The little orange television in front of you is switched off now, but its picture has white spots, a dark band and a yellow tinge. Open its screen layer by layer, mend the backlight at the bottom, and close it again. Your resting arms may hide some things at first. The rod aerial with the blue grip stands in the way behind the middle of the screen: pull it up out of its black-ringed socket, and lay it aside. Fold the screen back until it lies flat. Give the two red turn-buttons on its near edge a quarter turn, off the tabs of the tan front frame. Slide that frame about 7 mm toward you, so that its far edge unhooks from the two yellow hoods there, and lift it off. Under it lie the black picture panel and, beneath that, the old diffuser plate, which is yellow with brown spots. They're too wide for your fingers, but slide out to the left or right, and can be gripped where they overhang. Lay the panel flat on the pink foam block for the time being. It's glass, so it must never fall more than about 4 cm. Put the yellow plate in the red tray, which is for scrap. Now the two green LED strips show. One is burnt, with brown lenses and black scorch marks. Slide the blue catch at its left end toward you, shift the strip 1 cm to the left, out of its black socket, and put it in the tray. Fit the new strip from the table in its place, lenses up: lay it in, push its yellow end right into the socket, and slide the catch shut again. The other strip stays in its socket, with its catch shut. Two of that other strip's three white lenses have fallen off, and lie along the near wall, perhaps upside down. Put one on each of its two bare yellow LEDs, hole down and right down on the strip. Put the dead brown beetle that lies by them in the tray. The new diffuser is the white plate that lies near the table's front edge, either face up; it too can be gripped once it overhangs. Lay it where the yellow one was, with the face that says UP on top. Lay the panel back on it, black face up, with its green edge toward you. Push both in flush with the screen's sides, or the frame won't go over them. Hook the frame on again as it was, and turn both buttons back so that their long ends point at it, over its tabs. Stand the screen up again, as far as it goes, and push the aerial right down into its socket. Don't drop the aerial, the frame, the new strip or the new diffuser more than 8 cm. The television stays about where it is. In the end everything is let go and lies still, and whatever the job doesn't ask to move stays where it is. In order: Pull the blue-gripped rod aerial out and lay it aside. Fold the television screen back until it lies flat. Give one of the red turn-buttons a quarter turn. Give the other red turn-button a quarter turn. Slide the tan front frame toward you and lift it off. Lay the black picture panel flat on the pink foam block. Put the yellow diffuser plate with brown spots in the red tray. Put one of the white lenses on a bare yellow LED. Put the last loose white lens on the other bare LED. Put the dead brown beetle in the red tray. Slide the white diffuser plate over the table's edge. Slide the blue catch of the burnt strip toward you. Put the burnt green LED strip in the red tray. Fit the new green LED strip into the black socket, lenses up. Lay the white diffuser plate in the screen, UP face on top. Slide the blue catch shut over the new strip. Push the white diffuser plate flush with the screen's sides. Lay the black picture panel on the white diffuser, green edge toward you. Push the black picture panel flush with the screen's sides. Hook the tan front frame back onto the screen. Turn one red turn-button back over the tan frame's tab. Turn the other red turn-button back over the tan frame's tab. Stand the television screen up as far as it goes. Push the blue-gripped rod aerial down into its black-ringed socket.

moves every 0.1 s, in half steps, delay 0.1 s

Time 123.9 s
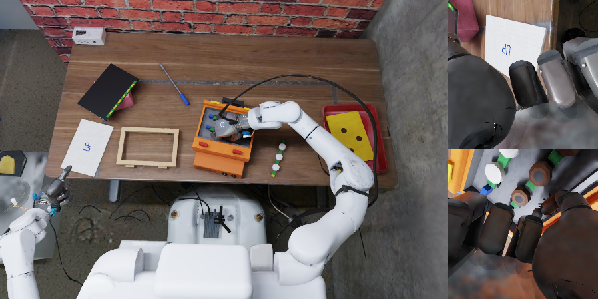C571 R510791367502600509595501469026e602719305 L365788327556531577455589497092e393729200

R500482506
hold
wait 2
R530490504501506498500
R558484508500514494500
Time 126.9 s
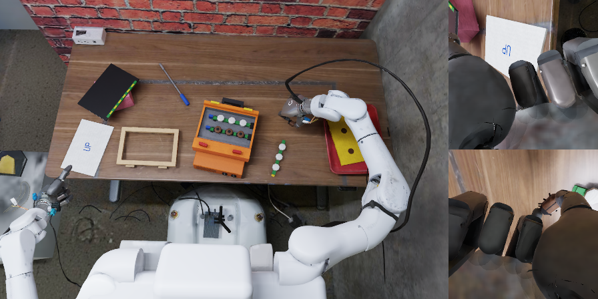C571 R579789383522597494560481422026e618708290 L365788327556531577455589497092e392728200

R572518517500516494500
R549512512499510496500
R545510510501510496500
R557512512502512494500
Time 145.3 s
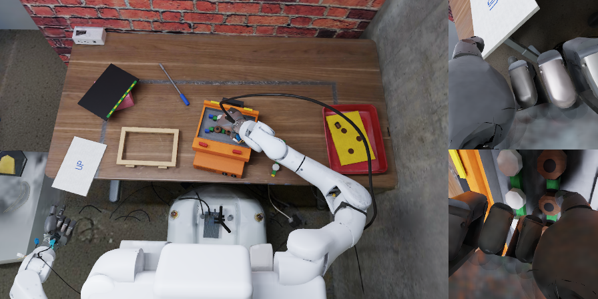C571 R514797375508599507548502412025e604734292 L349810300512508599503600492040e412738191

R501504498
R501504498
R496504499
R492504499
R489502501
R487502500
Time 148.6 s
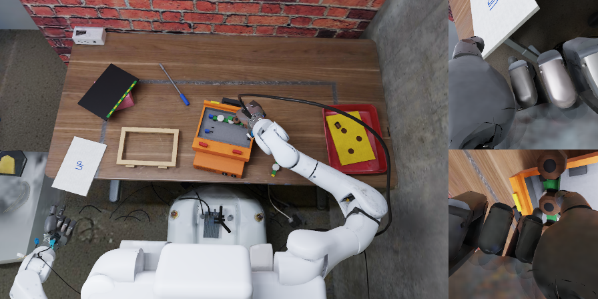C571 R534780376515598511526507404025e613727286 L349810300512508599503600492040e412738191

R562498497506520500490
R576498499507526498490
R575502497507526498490
R573504496506526500490
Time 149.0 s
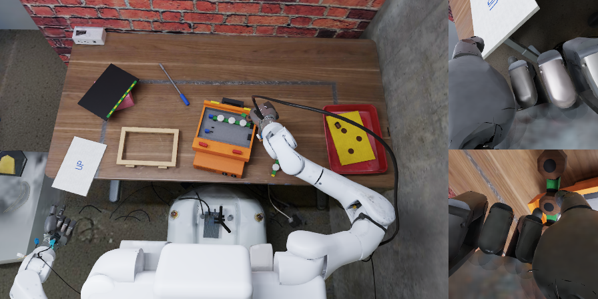C571 R546779376517598513511511401025e616726281 L349810300512508599503600492040e412738191

R571506496506524500490
R570506498506526500490
R573508496506526500490
R568510497506526502490
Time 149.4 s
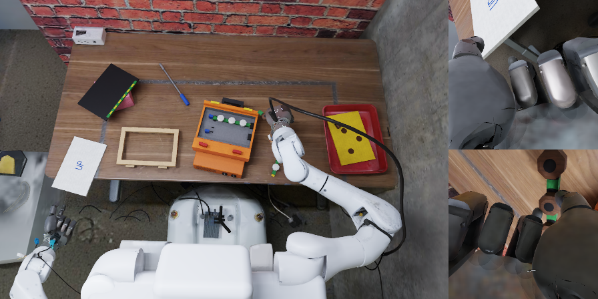C571 R562780376519597514490516402025e620724275 L349810300512508599503600492040e412738191

R570510498506526502490e504508474
R572512498506526502490e504510474
R575514497504526501490
R575516497503526503490
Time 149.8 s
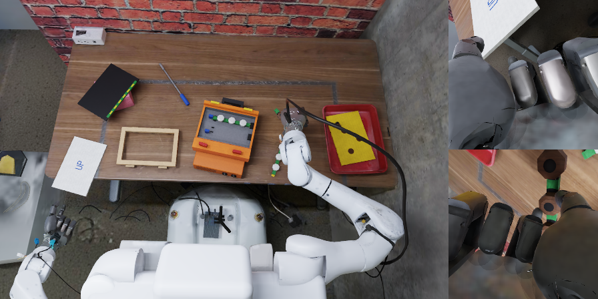C571 R576782376520597514472519406025e621725271 L349810300512508599503600492040e412738191

R574514499503526503490
R577516498503526505490
R549512499501516503490
R551512498501514503490e499510483
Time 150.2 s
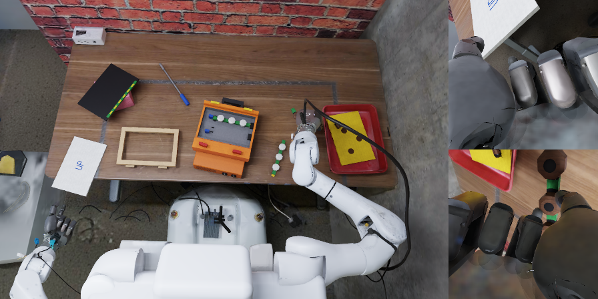C571 R589784376520597513457520412025e622724268 L349810300512508599503600492040e412738191

R561514499501518504490e500510479
R575518497500524506490
R549512499501516504490
R551510500499514504490
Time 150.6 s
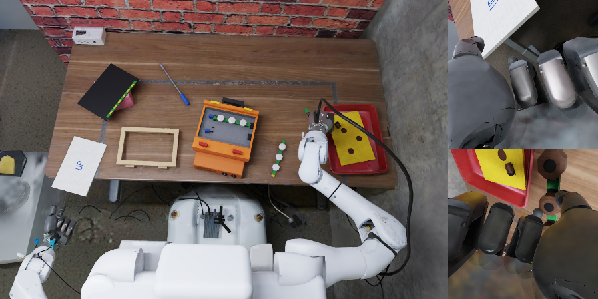C571 R600786376518598511447519417025e622725265 L349810300512508599503600492040e412738191

R564514498498516506490
R580512499498520506490e500508481
R555508499499514504490e496514486
R551512498496512505490
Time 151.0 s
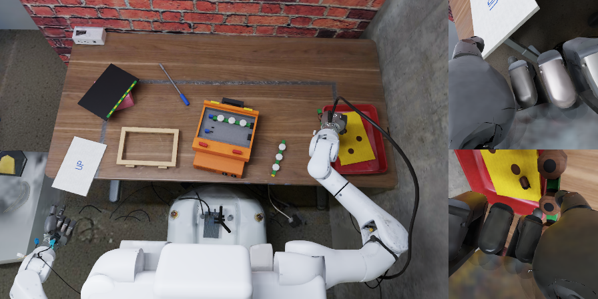C571 R612788376516598509438517423025e622725263 L349810300512508599503600492040e412738191

R561514499496512507490
R578512500496516507490
R555506499497512503490
R555504499495510503490
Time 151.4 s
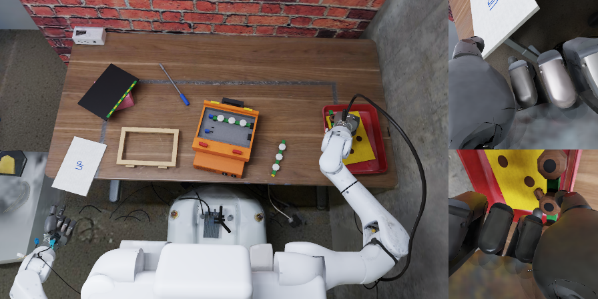C571 R623790375512599505431512429025e623725262 L349810300512508599503600492040e412738191

R563506500492508506490e499506497
R582502501492512506490e498506499
R554502501496508505490
R551512500494506504490
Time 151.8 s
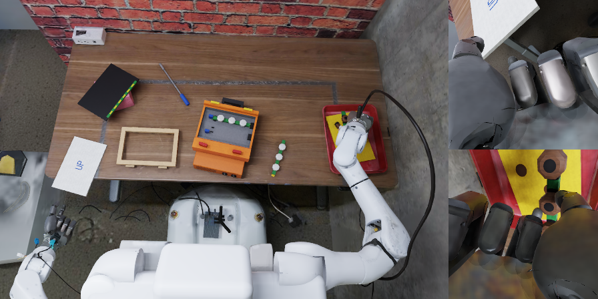C571 R635791375509600499426506433025e623725262 L349810300512508599503600492040e412738191

R561516501492506506490
R571516500490508505490
R544532502494506504490
R518550502e485532508
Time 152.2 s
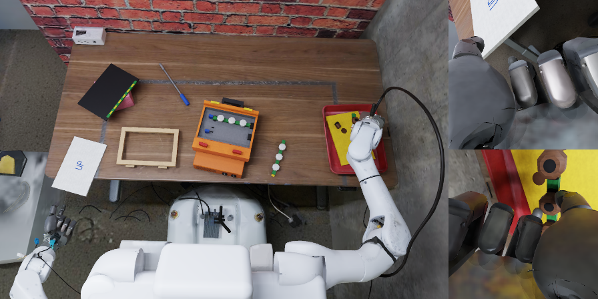C571 R647794375505600494423500436025e622725264 L349810300512508599503600492040e412738191

R499568497
R499568497
R499554496
R499542497
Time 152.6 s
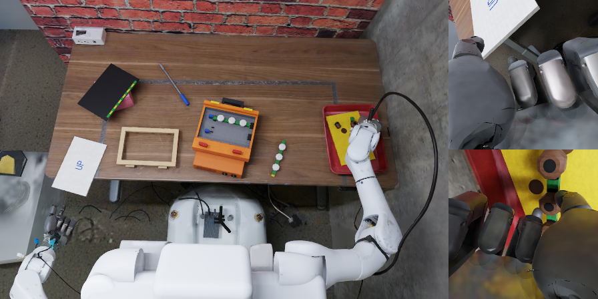C571 R647807375504600493423498436025e619731265 L349810300512508599503600492040e412738191

R500526500
R500522500
R499512502500498500514
R497504501500500500514
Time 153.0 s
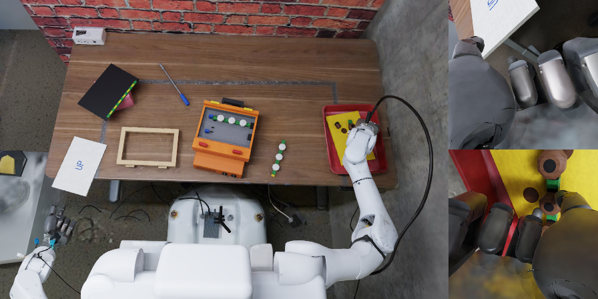C571 R648811375504600493423499436025e618733265 L349810300512508599503600492040e412738191

R499498502500500500509
hold
R498478499
R498456499
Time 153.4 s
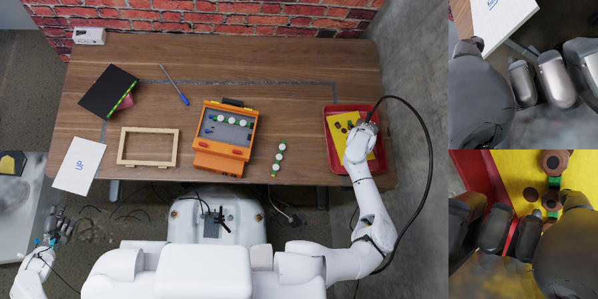C571 R647810375504600493423498436033e618732265 L349810300512508599503600492040e412738191

R501440503
R502440501
R501444498
R501444498
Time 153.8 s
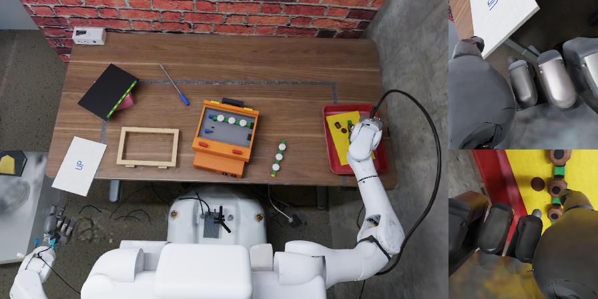C571 R647798375504600493423498436033e621727265 L349810300512508599503600492040e412738191

R501466498
R500488500
R499504497
R499506497
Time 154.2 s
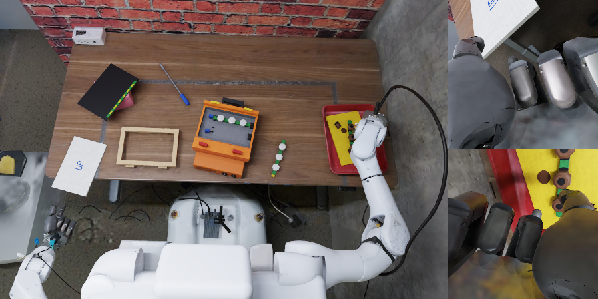C571 R648793376504600493423499436033e622725264 L349810300512508599503600492040e412738191

R499504497
R499504497
R499504497
R499504497
R499504497
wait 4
R474496483499490489505
R450490467499482479505
R459494472499484483500
R456496473501484485500
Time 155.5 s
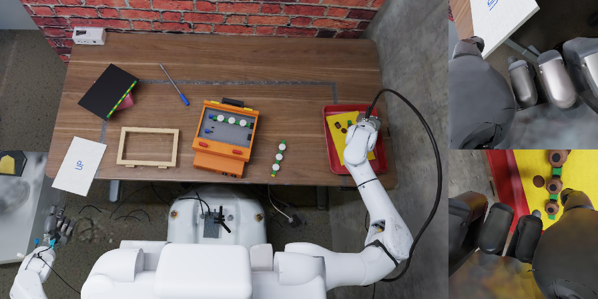C571 R642792372512599493428504431037e623723260 L349810300512508599503600492040e412738191

R449490471504484482500e501508465
R438492469504482482500e499516464
R434500470506486487500
R431498473509488490500
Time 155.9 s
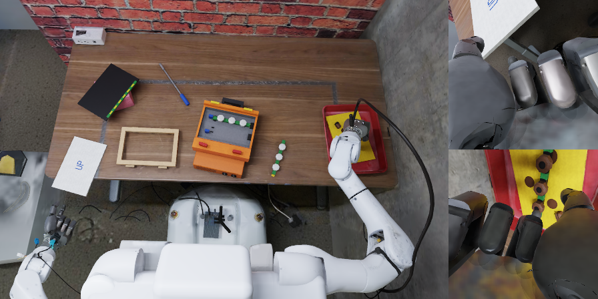C571 R631790366525597499437516424037e624724254 L349810300512508599503600492040e412738191

R428500475509488492500
R427502478510492495500e489532482
R426502482511494497500e484544484
R423506484513494500500
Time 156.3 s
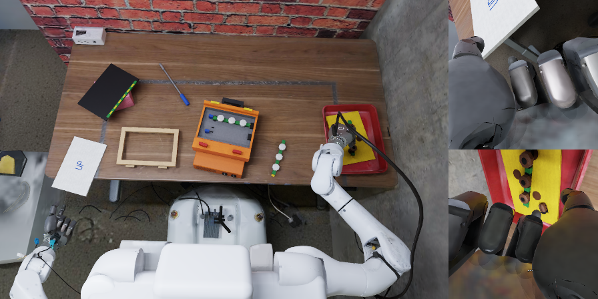C571 R617789362529595508442524422037e622729251 L349810300512508599503600492040e412738191

R423508485512496502500
R422510487513500506500
R423506492515500507500
R424506494515504511500e453570489
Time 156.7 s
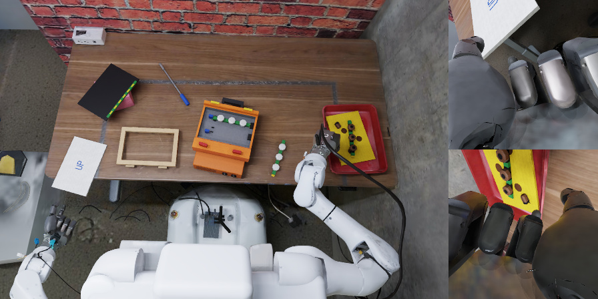C571 R604791359527595516442530424037e618737249 L349810300512508599503600492040e412738191

R422510496514508515500e438582484
R426514495514508515500
R428518495513512517500
R428518495514516521500
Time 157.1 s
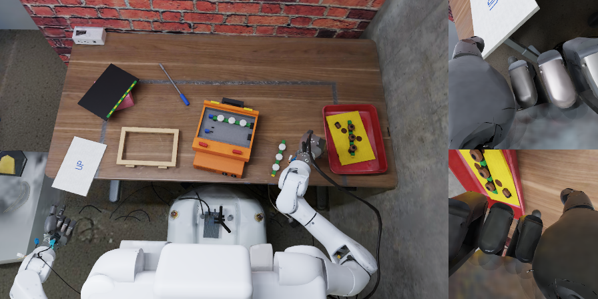C571 R590792358520595525435531431037e607751247 L349810300512508599503600492040e412738191

R442514498509512518500e414566472
R446518497506514519500e400564465
R454522491506520521500
R465518493505514516500
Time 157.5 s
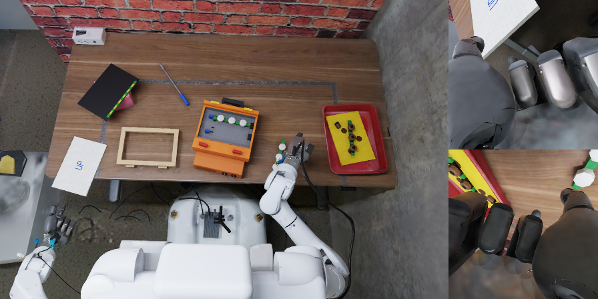C571 R578796357509595530424526440037e590763243 L349810300512508599503600492040e412738191

R470516495501512515500e425528480
R475516494499514516500e413528478
R477520488499516516500
R487512494499512510500
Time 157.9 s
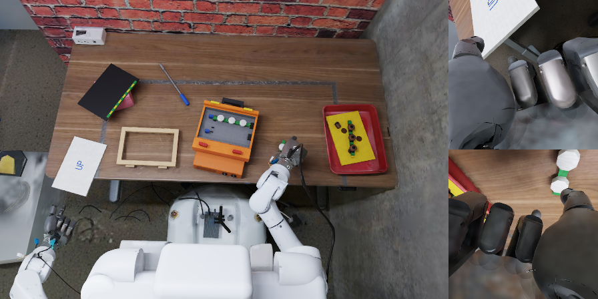C571 R571799356500595530415516449037e574769240 L349810300512508599503600492040e412738191

R489510494498510508500e445510488
R492508498498508508500e439508487
R494512492498510508500
R496512492498510508500
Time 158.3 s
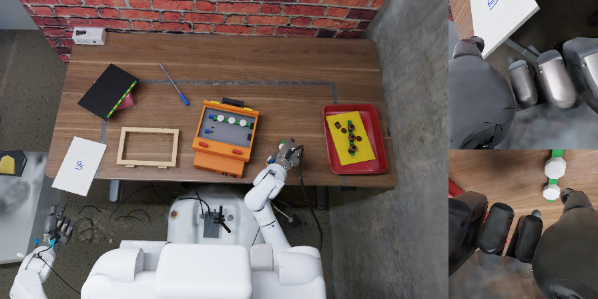C571 R569801354496596529412510454037e564770238 L349810300512508599503600492040e412738191

R494510494498508508500
R495508496498508508500e453502495
R498502499499506504500e459500495
hold
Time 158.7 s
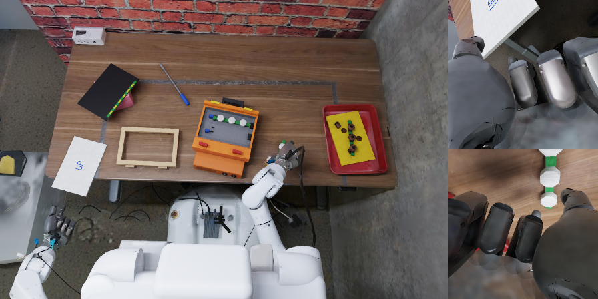C571 R567803353493596528409505458037e559771238 L349810300512508599503600492040e412738191

R504502499
hold
hold
R504514499
R504530499501502498500
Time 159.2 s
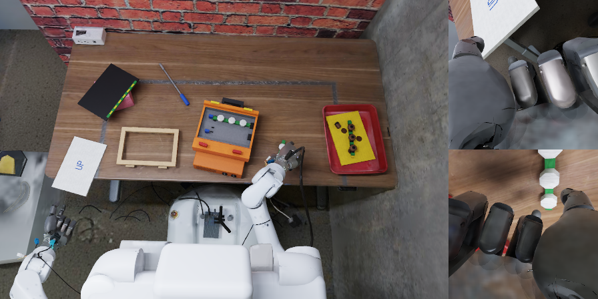C571 R567803353493596527409505459037e557771238 L349810300512508599503600492040e412738191

R505540497498504499500
R501540496498504499500e476498490
R501534498e470498488
R499534496500504500500
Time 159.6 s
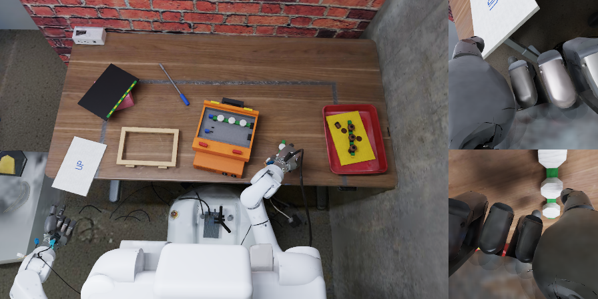C571 R568811353494596528408506461037e555770237 L349810300512508599503600492040e412738191

R503526497
R501518498
R501514498
R501514498e483498493
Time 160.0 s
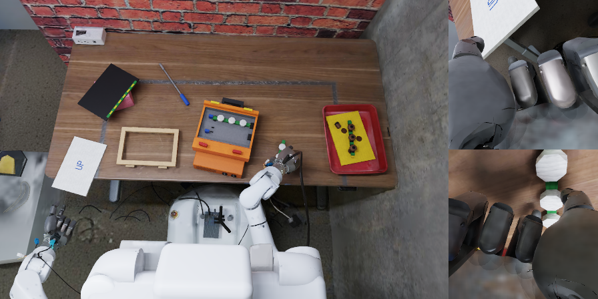C571 R568815353495596528407506463037e552770236 L349810300512508599503600492040e412738191

R501510498498498499473e483498493
R499506497497500501473
R503502499500500500489
R500502500500500500489
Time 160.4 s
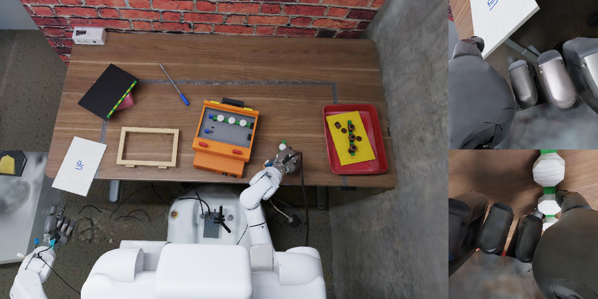C571 R568816353495596528408506462026e550770235 L349810300512508599503600492040e412738191

R500502500500500500489
hold
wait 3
R501492498
R501482498
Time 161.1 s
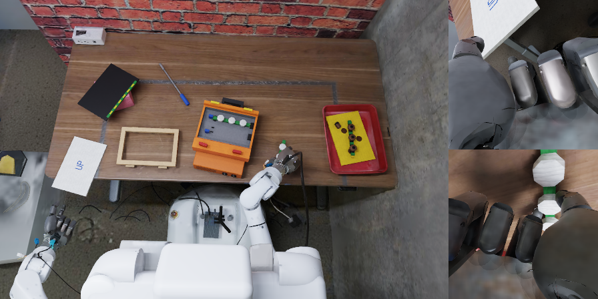C571 R568816353495596528408506462026e551770235 L349810300512508599503600492040e412738191

R500466500
R501472504e512502508 Le503500499
R500466506
R500452506
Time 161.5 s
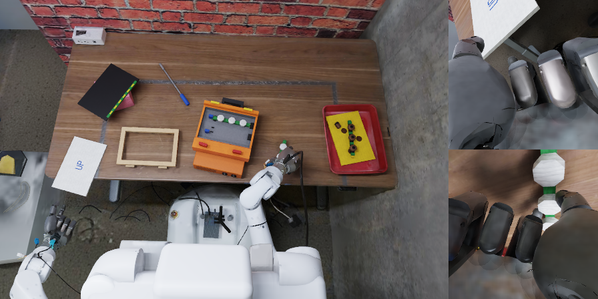C571 R568812352494596526407505463026e551770235 L349810300512508599503600492040e412738191

R502436507
R500458506
R502480507
R501494504
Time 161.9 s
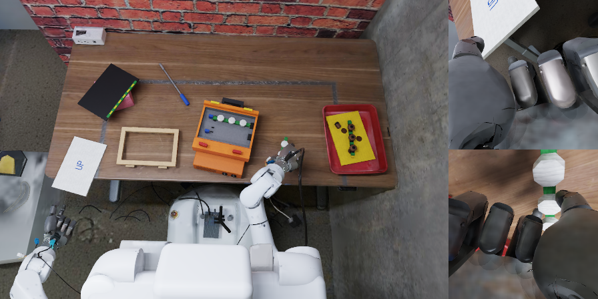C571 R568805352494596527408505462026e551770236 L349810300512508599503600492040e412738191

R501494504
R501494503
R501494503
R501494503
R501496503
R501496503
R501496503
R501496503
R501496503
R501496503
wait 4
R485476506500484500490
R473450512502468501490
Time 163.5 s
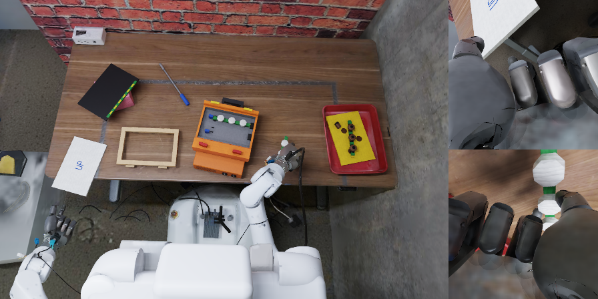C571 R567802354493596527409505459026e554770236 L349810300512508599503600492040e412738191

R470440515504462499490
R468446515504462499490
R463452515503462499490e542498499
R463454515501462498490e537498508
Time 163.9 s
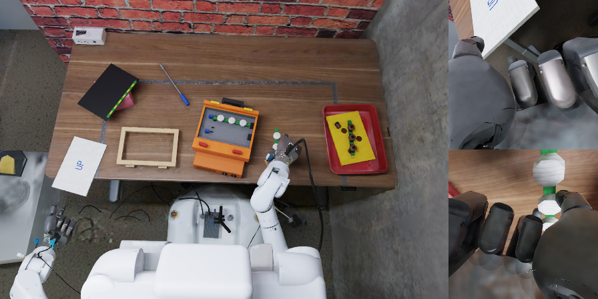C571 R561792357487595527422507438026e562770236 L349810300512508599503600492040e412738191

R461460517501464498490
R461460523501464498490
R457466524501462498490
R456468526501462498490
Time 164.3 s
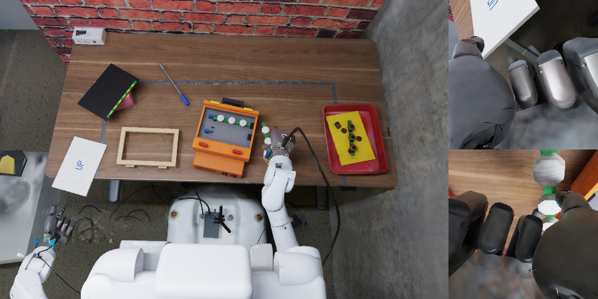C571 R550784361480595522444507418026e571769240 L349810300512508599503600492040e412738191

R456476526501462498490
R453478527500462500490
R453486527498464499490
R455490528499464497490
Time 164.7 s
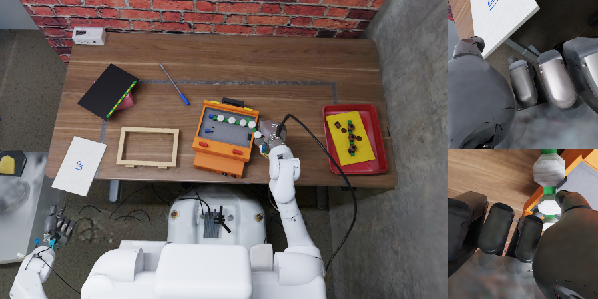C571 R541780365475595516465506407026e577768247 L349810300512508599503600492040e412738191

R453496527499462497490
R456500526498464499490
R456504526498464499490e539476555
R457506524498464499490e540472559
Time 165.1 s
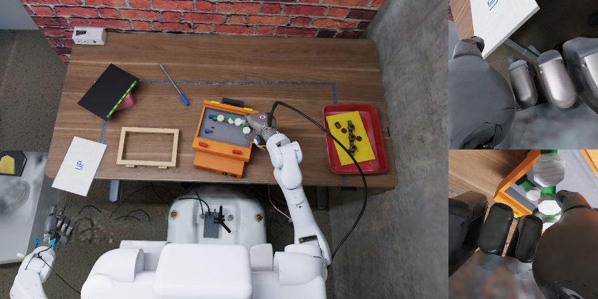C571 R530779370472596508491505401026e583765258 L349810300512508599503600492040e412738191

R457508522499462497490
R456510519499462497490
R458512520498462499490
R458512518498462499490
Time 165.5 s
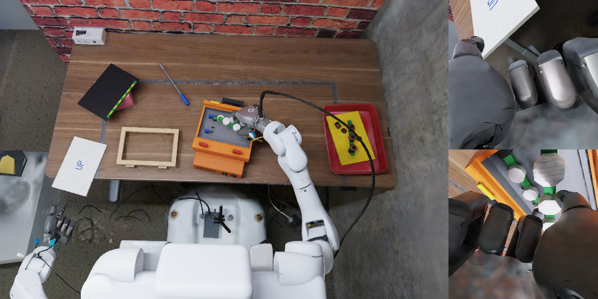C571 R521781373471596499518505402026e588760269 L349810300512508599503600492040e412738191

R463514517499464497490
R462516515501464498490
R473528512500472500490
R485536508498482499490
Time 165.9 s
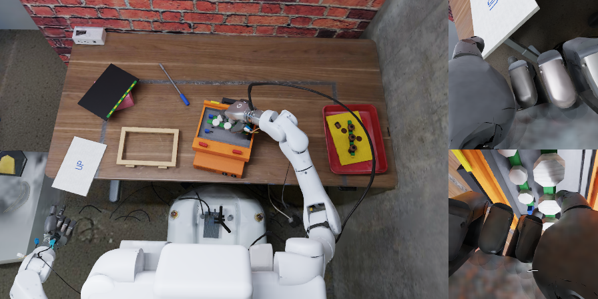C571 R513783376473596492542505410026e589755280 L349810300512508599503600492040e412738191

R495530503496492499490
R498524499
R500524500
R501528498
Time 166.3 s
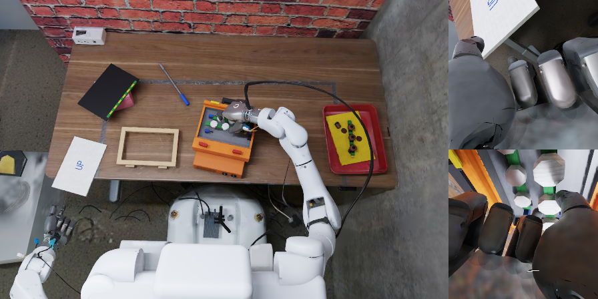C571 R511788377473596490548504412026e588754283 L349810300512508599503600492040e412738191

R501526496
R500524494
R500522494
R500516494
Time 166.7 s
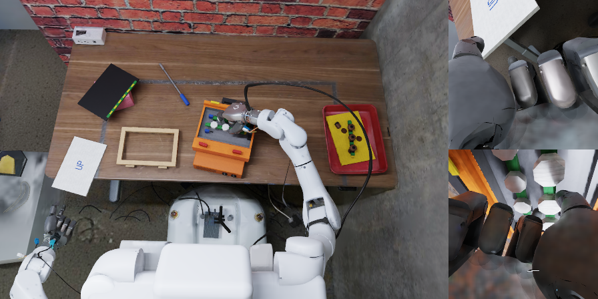C571 R511792377473596490548504412026e588754283 L349810300512508599503600492040e412738191

R499518496
R499520496
R499518496
R500510494
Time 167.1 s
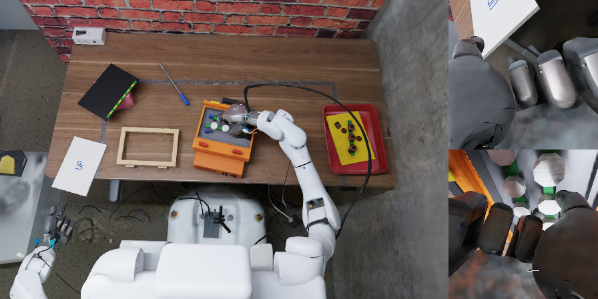C571 R511794377474596490548504412026e588754282 L349810300512508599503600492040e412738191

R499506496
R499506496
R499506496
R499506496
R499506496
R499504497
hold
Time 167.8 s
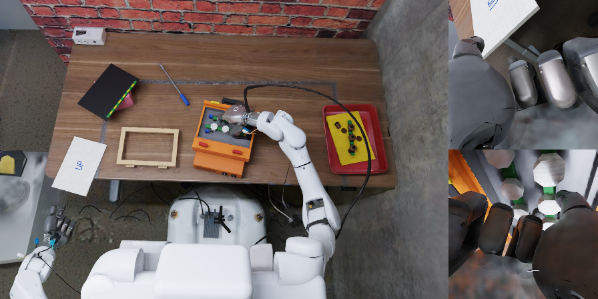C571 R511795377474596490548504412026e588755282 L349810300512508599503600492040e412738191

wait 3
R501502498
R504504495
R504506493500498500490
R506506494
R506506500
